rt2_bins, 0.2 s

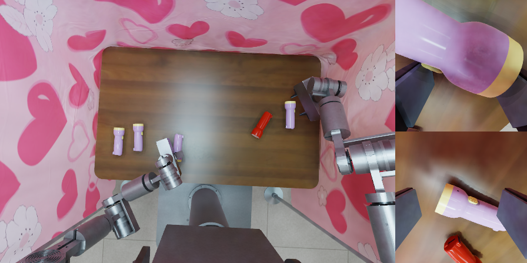R 513 -358 72, 0 0 -100, -88 -47 0, 74. L 266 166 25, 0 1 -100, -92 -38 0, 55. Camera 333 58 1068, 5 0 -100, 5 -100 0

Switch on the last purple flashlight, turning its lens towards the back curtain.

0 128 128 128 128 128 128 21 128 128 128 128 128 128 101
